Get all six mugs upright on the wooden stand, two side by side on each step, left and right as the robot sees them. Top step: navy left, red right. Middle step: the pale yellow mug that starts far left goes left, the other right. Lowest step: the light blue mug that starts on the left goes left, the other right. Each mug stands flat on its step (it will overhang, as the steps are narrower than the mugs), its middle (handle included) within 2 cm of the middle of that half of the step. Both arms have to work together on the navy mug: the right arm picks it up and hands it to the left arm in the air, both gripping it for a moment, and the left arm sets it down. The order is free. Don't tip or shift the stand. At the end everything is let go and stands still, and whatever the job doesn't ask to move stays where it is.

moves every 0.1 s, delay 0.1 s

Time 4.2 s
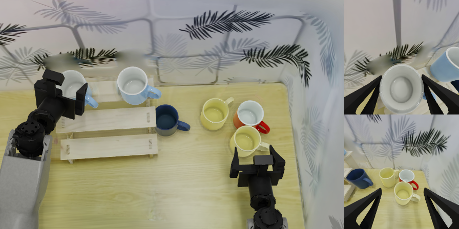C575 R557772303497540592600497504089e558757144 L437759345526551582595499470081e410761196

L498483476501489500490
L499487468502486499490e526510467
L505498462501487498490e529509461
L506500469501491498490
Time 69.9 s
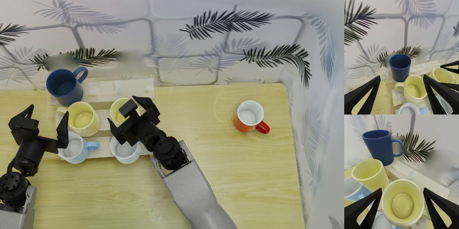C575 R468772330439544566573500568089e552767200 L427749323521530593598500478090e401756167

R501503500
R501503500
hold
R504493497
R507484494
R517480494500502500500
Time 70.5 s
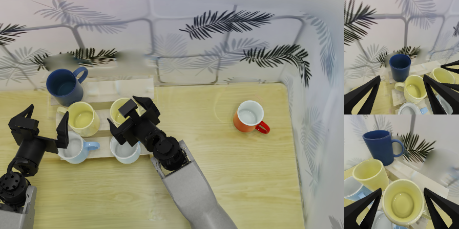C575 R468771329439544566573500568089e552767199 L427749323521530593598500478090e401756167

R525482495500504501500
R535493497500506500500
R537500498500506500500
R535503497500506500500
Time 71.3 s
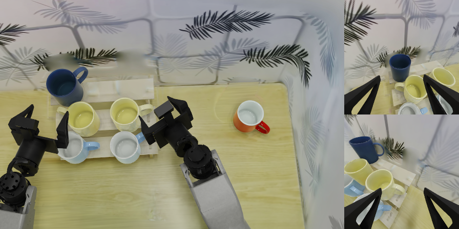C575 R493766329449543575583500556089e559767189 L427749323521530593598500478090e401756167

R534512499500506501500
R534514499500506501500
R534516500500506500500
R533517500500506500500
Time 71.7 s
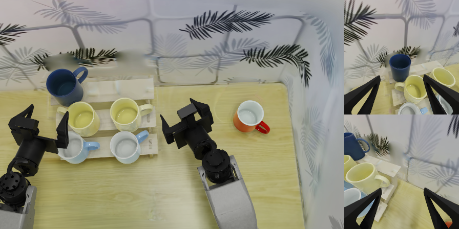C575 R505769329455542579587501549089e561767184 L427749323521530593598500478090e401756167

R533516500500506500500
R534518500500506500500
R533519500500506500500
R534519500500507500500
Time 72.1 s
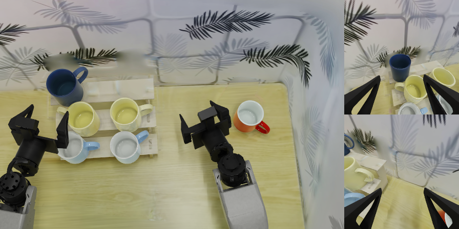C575 R521775330463541584592500540089e563766179 L427749323521530593598500478090e401756167

R533519500500506501500
R532519501500506501500
R532519501500506500500
R532518501500506500500
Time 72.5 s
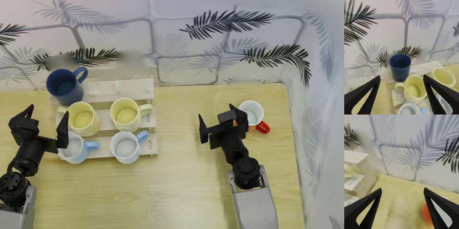C575 R535782331471540587595500531089e564766176 L427749323521530593598500478090e401756167

R533517500500506500500
R532517500500506500500
R519511500500504500500
R516510500499503501500
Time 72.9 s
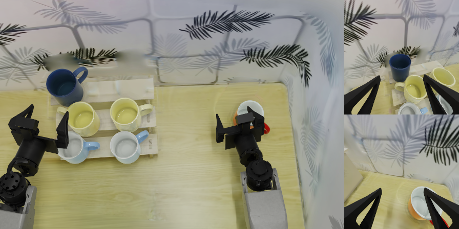C575 R548788332479540589597500523089e565765175 L427749323521530593598500478090e401756167

R518509501500503501500
R518508501501503500500
R516508500500503500500
R511507499500503500500
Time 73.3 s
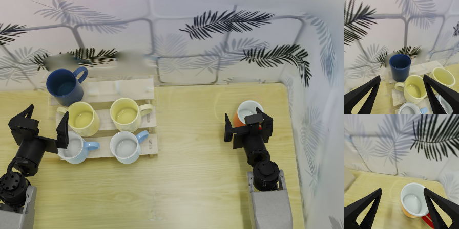C575 R554791333483539590598500519089e566765174 L427749323521530593598500478090e401756167

R507504499
R506504499
R507504500
R508504500500502500500
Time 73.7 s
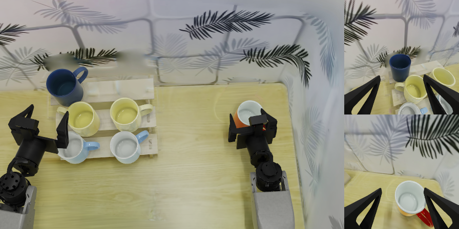C575 R557792333485539591599500517089e566765174 L427749323521530593598500478090e401756167

R507503500
R507503500
R506503500
R503502500
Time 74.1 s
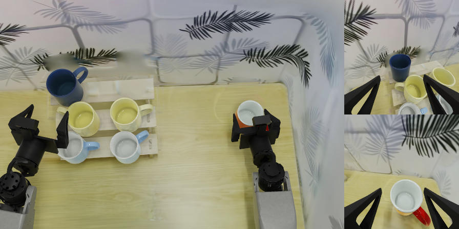C575 R560793333487539591599500515089e566765174 L427749323521530593598500478090e401756167

hold
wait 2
R502507503
R503514506
R502516509
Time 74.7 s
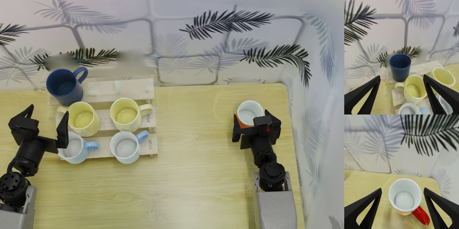C575 R561795333486539591599500515089e566765175 L427749323521530593598500478090e401756167

R499511512
R499507511
R498504509
R498502504500501500476
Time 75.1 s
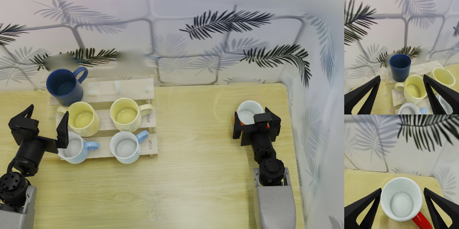C575 R562800337487539591599500514089e566766178 L427749323521530593598500478090e401756167

R499501501500501500476
R500500500500500500486
R500500501500500500485
R500500501500500500485
R498491501
R497482501
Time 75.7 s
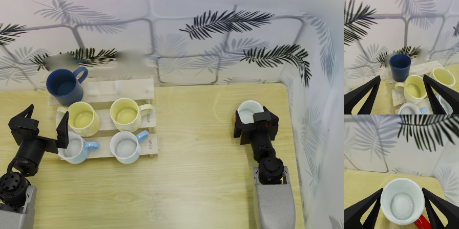C575 R562800337487539591599500514081e566766179 L427749323521530593598500478090e401756167

R484474503500498500490
R472467506502496500490
R460460510503493501490
R456456513503493501490
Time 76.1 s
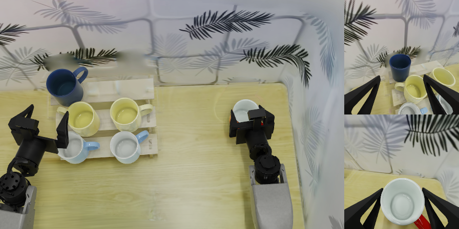C575 R555794337484542589598500517081e565766180 L427749323521530593598500478090e401756167

R455455514503493500490
R455455514503493500490
R455456514503493501490
R455456514503493501490
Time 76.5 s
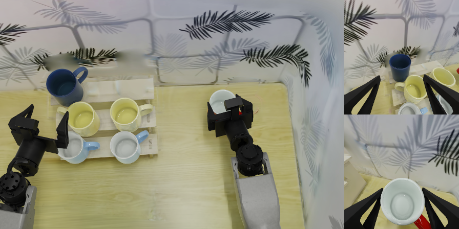C575 R539783340476543587596500526081e563767184 L427749323521530593598500478090e401756167

R454457514503493501490
R454457515503493501490
R453457515503493501490
R452458514503493501490
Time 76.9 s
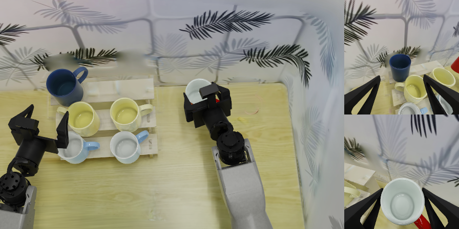C575 R519769344467543584593500537081e559767194 L427749323521530593598500478090e401756167

R458462512504494501490
R464467511503495501490
R467472509502495501490
R481480507502497501490
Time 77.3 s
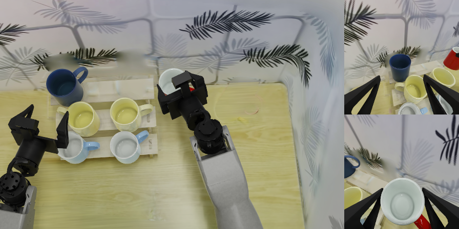C575 R501759347459542581589500545081e554767203 L427749323521530593598500478090e401756167

R480479507503497501490
R474480506502496500490
R466476508502495501490
R475477506502496502490
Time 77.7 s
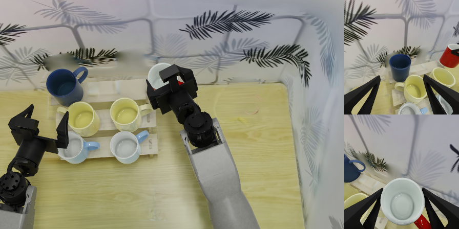C575 R493755349456542579587499549081e552766208 L427749323521530593598500478090e401756167

R477479506502497501490
R472483505502496501490
R466481507502495501490e494495522
R475481505502497501490e498496518
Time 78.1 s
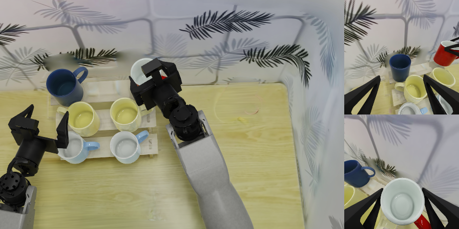C575 R483751351452542577584500554081e548765214 L427749323521530593598500478090e401756167

R479483504502497501490
R483488504502497501490
R482492504502497501490
R482489503502498501490
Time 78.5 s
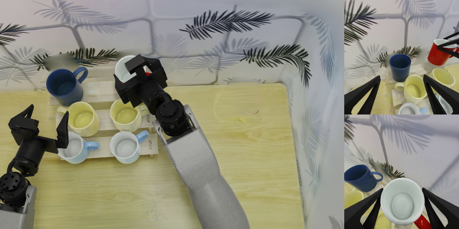C575 R474749351448542574582500557081e547763219 L427749323521530593598500478090e401756167

R482488501502498501490
R488488501502498501490e503497509
R492490502e507498509
R495491503
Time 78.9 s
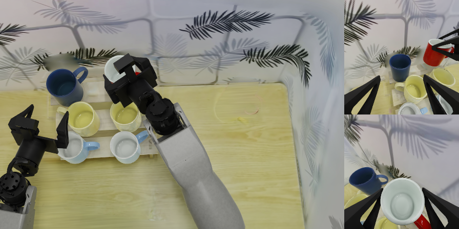C575 R468748351445542573580501560081e545763221 L427749323521530593598500478090e401756167

R494493503502499501490
R493494502
R492492502502499501490
R493491502503499501490e506498508
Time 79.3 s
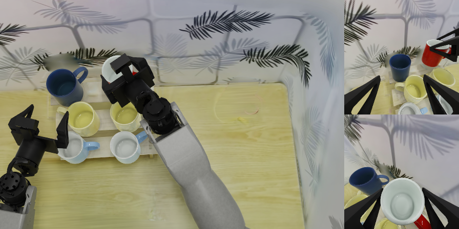C575 R466749351445542572580500560081e546762222 L427749323521530593598500478090e401756167

R495490502503499501490e506498508
R498489502502499501490
R502491504
R501491504
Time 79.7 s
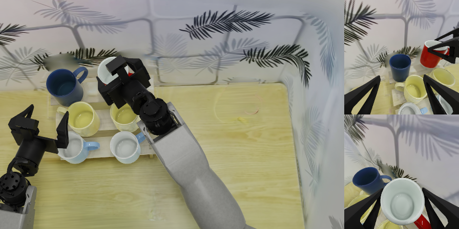C575 R463749350444542571579500562081e547762224 L427749323521530593598500478090e401756167

R499491502
R499493501
R499495500
R500497500
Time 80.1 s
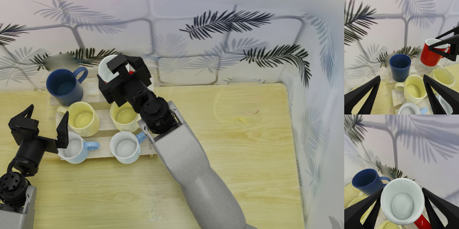C575 R464748351444541572579500562081e547762224 L427749323521530593598500478090e401756167

R500498500
hold
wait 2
R500509501
R501517501
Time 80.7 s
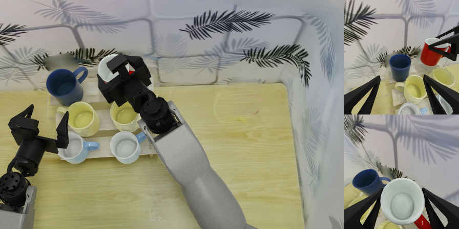C575 R464747351444541572579500562081e547762224 L427749323521530593598500478090e401756167

R501516500
R502518497
R501517497
R501517498e509501497
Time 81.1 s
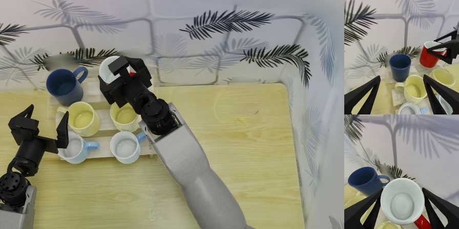C575 R464751351444540572579500562081e548762223 L427749323521530593598500478090e401756167

R501515498e509501499
R501511498
R501509499
R503510500
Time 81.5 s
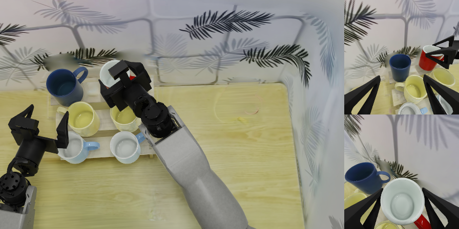C575 R464756351443540572579500562081e550762222 L427749323521530593598500478090e401756167

R501510499
R501510498
R501510498
R501508499
